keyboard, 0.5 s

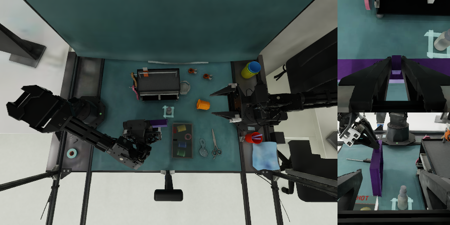R 188 512 145, -99 11 -2, -2 -2 100, 67. L -100 614 79, -2 70 72, 100 -4 6, 10. Camera 783, 1 98 21, 100 -1 0

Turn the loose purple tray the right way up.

L> d1 f23 w2 i9 j3 x10
